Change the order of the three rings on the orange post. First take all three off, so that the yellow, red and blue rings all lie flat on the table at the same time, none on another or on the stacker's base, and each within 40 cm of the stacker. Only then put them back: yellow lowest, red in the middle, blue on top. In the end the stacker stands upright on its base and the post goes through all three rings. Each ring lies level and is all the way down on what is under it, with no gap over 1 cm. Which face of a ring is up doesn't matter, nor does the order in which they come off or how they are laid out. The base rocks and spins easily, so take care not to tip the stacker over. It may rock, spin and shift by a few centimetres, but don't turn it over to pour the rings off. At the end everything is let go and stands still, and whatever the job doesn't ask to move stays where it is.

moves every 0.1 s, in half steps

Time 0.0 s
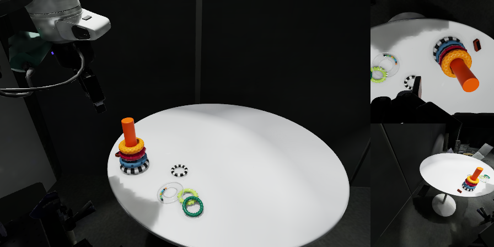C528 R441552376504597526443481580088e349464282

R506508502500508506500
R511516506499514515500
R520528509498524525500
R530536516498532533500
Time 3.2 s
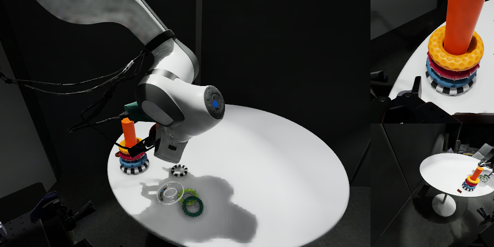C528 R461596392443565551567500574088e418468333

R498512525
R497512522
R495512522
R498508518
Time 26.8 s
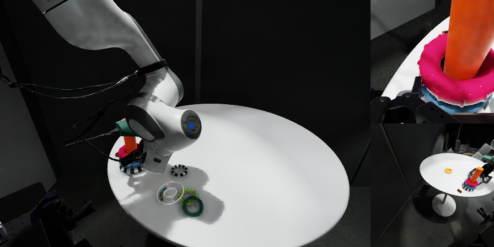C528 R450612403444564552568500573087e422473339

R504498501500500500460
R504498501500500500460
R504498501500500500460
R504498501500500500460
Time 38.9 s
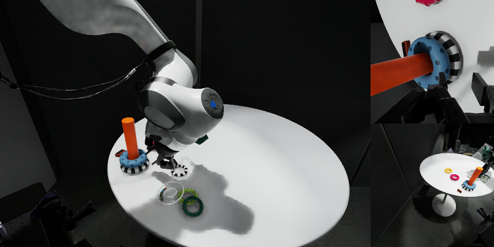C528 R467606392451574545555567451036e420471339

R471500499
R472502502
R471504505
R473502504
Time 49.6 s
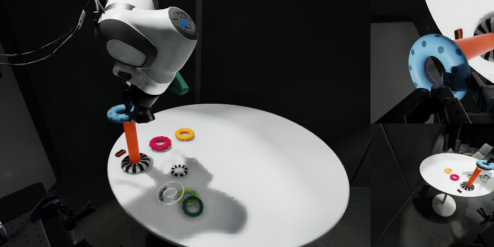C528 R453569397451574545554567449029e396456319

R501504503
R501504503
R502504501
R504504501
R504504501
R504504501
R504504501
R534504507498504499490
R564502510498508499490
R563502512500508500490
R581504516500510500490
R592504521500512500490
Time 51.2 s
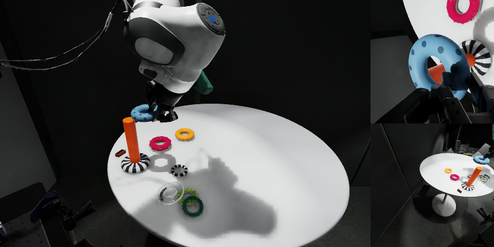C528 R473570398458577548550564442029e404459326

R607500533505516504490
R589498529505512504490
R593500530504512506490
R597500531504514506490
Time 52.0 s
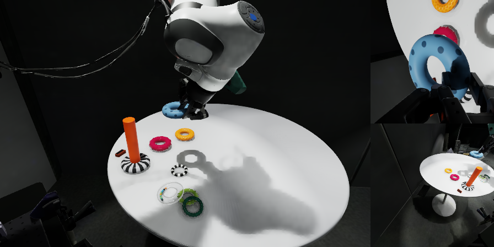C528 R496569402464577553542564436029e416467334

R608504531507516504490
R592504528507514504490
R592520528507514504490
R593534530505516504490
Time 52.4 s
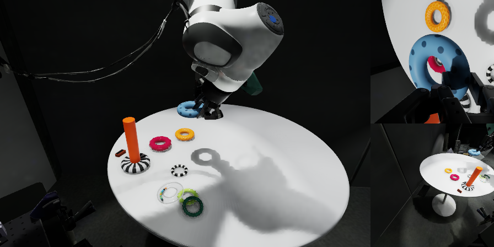C528 R507570403468577555538564433029e422471336

R600544530506518502490
R584538527506514502490
R575556527506510502490
R568570524506506500490
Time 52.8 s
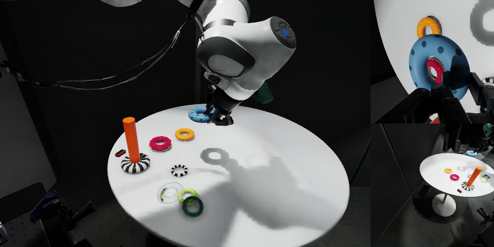C528 R516576405470577557534564431029e428478339

R565584525508506501490
R555572524508504501490
R548578522509502499490e548566522
R539584521509502497490e542564520
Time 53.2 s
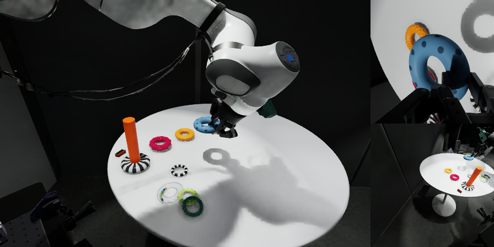C528 R520588406469577557531564430029e435486342

R534592519509502497490
R530578516508502494490
R529582516508502494490
R529586516508502494490
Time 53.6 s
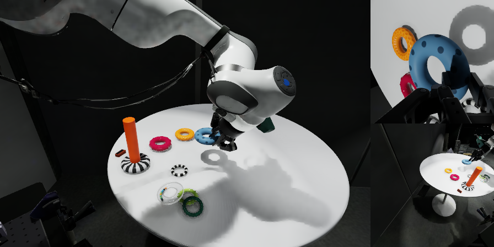C528 R521600406469577557531564430029e438492345

R526594517510502495490
R525576519509500497490
R525580519509502497490
R528582517510502495490
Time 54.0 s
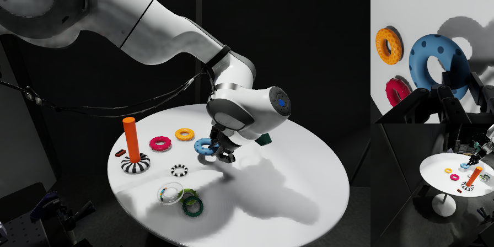C528 R521611406469577556531564430029e441498347

R528570517510502495490
R527560515510502495490
R527548515512504495490
R526540517512504495490
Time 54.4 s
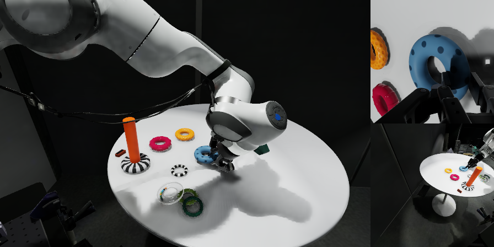C528 R521619406469577555532563430029e443502348

R527528515512504495490
R527518515511504497490
R527512515511504497514
R523510514509504497506
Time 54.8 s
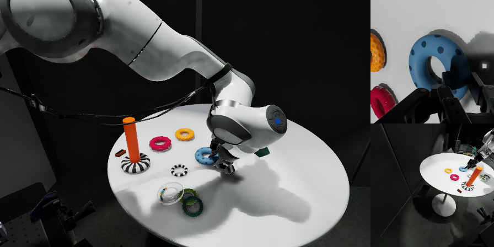C528 R522621406469577556532564430029e443504348

R520510515509502497506
R520510515509502497500
R517514512509504497500
R518514510509504497500
R518514510509504497500
R518514510509504497500
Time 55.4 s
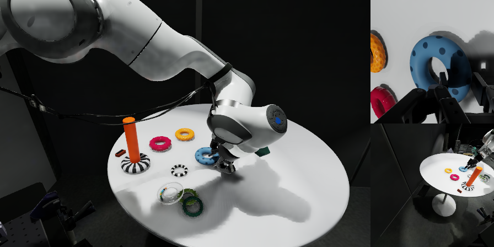C528 R522621407470577557532564430034e444504348

R518512510509504497500
R516512509507502498500
R525496483
R533482458
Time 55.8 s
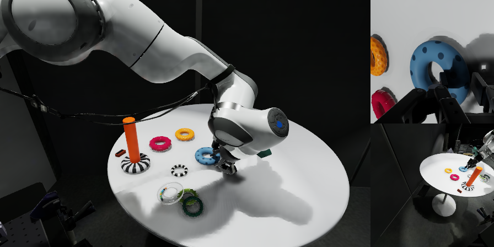C528 R524621406471575559532566431034e445505347

R528468459507492492500
R517458466513482487500
R501460485517470480500
R486464504518462476500
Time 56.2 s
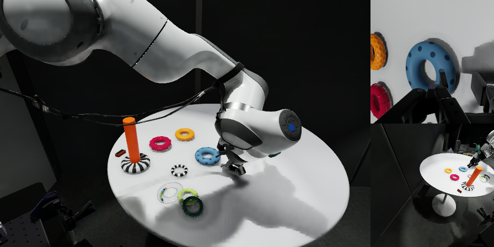C528 R528617402473574561542566438034e446504344

R477468520519460473500
R469470530520458471500
R466470533522458471500
R465470531522458471500
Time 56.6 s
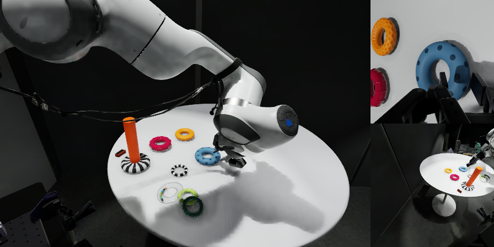C528 R527615406472573563561564453034e445503344

R464470526522458471540
R463470524522460471540
R461468523522460471540
R461468523522460471540
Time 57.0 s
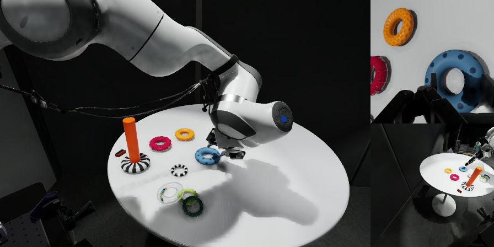C528 R524612412470570565580555477060e445502344

R461468523523460469533
R461470523521460469524
R461470523520460471515
R461472523520460471506
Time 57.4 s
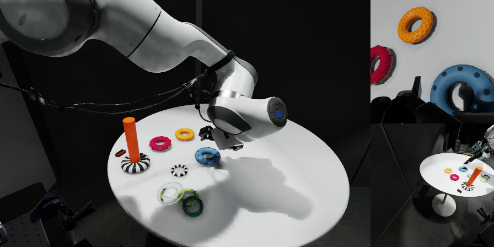C528 R521609418468568567591542500089e444501344

R462474521520458471500
R460476519520458471500
R461480517518458470500
R462482515518458470500
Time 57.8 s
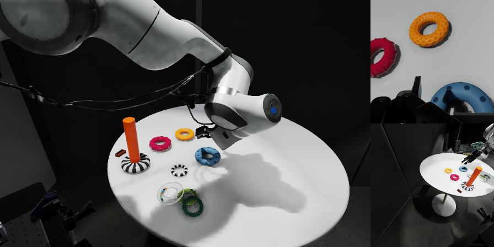C528 R518607423466566568594526522089e443500345

R463484515518458470500
R464486514518456470500
R465488516517458472500
R466490521517460472500
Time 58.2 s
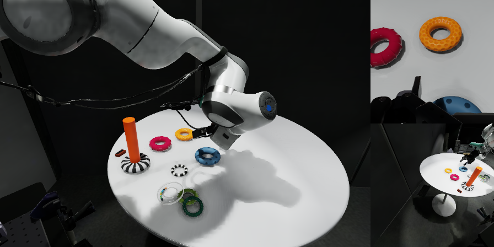C528 R514606427464564568591507542089e443500345

R459502537510472482500
R452514552505482491500
R454522552499490496500
R456538551497494497500
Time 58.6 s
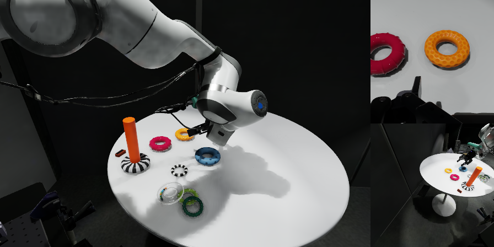C528 R509606434461563568587500550089e442501347

R462546545495496496500
R467548538
R473542531
R479534525
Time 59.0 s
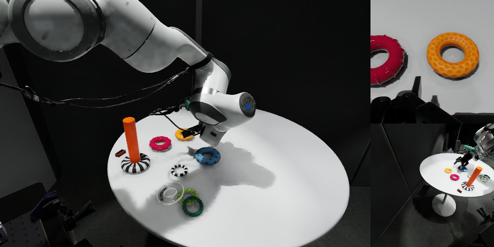C528 R504612440461564566586500551089e441503350

R485526520e503514505
R489522520e503512503
R490518518
R491518514
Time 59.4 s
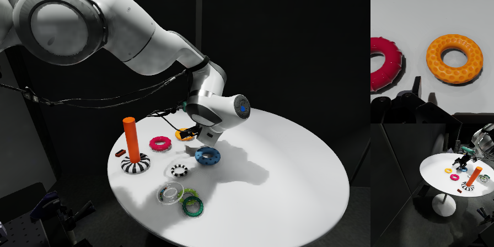C528 R502614443461564566586500551089e441504351

R492518512
R494518513
R495516509
R498512508
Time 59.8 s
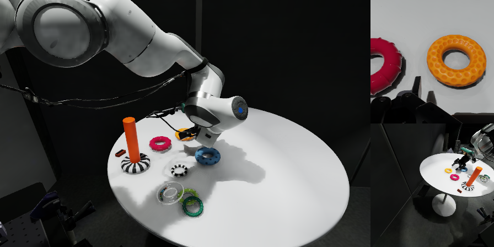C528 R501616444461564566586500551089e441505352

R500510506
R501508504
R501508504
R501508504
R501508504
R501508504
R499508504
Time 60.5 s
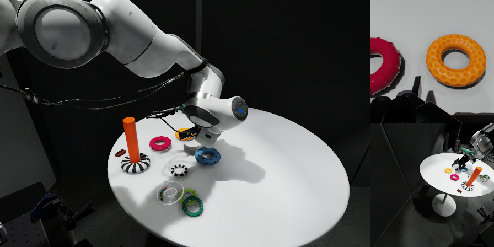C528 R501616445461564566586500551089e442505352

R499506502
R499504502
hold
hold
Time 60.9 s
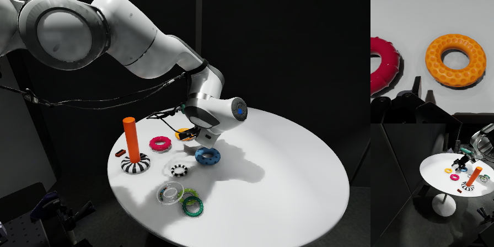C528 R501617445461564566586500551089e442506352

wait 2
R495518509
R490532518
R489534520
R488536524
R493532523
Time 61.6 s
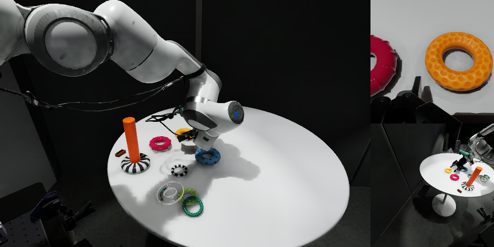C528 R499622448461564566586500551089e442509354

R495524522
R496516520
R496510520
R494504517
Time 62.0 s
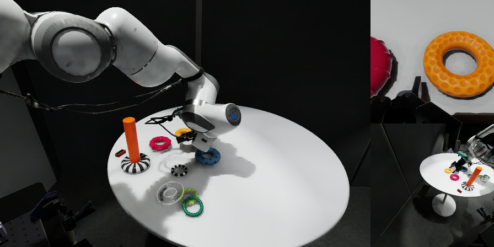C528 R498624450461565566586500551089e442511355

R494502519
R492502518
R492502518
R495500515
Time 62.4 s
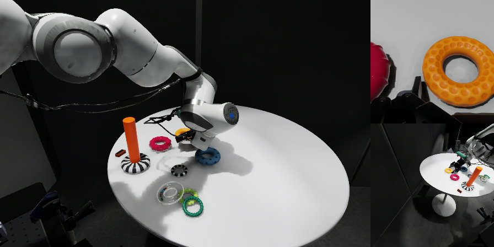C528 R497625453461565565585499552089e442512356

R497500510
R500500506
R501498504
R501498504
R501498504
R501498504
R501498504
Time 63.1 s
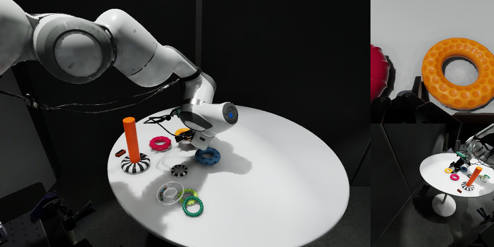C528 R496625453461565565585499552089e441512356

R501500504
hold
hold
hold
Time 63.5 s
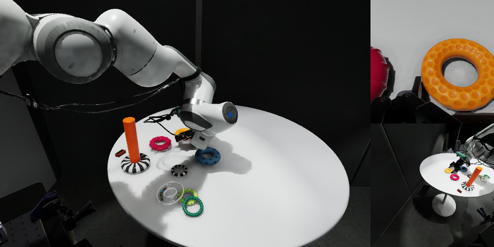C528 R496625454461565565586500552089e441512356

R502500501502502501460
R502498501502500501460
R500500500500500500460
R500500500500500500460
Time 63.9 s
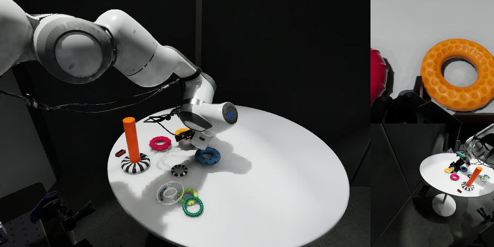C528 R496625454461564566586500551086e441512356

R500500500500500500460
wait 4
R501476498
R501452498
R492420491
R483392482
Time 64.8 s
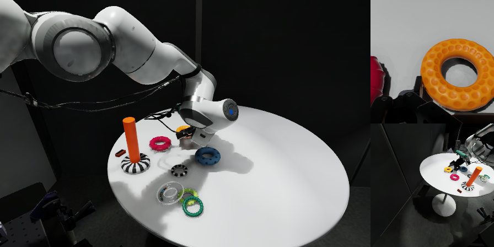C528 R498620455462564567586499550086e441510356

R466364464
R448348445
R430344429497490503490
R436386433496490505490
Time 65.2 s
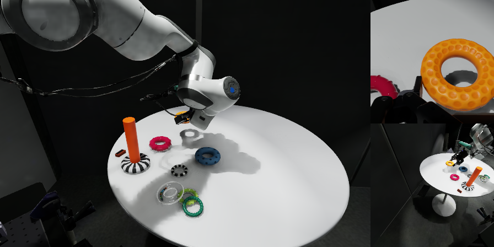C528 R496601454462563568586497551086e436497353

R428392424494486504490
R418398415493478502490
R409388405493468502490
R423412418493474502490
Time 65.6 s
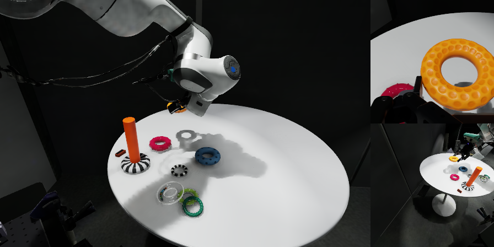C528 R489586447456563564581498558086e431485348

R421408413496472501490
R415406405496470501490
R409418397496470501490
R408428395496474501490
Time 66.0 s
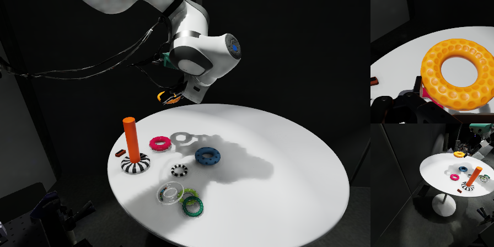C528 R481573439448563558574499567086e425477343

R406440394496478499490
R423462412498482499490
R420476411498486499490
R415486405498490499490
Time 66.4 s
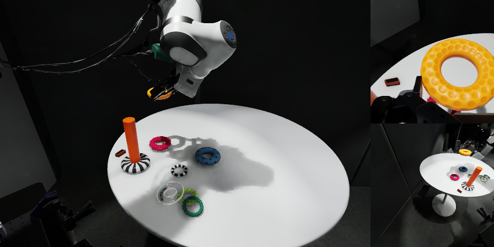C528 R474567431445563555571500571086e419470338

R406490396498490499490
R420490409499492497490
R419488406499492497490
R413490405497494497490
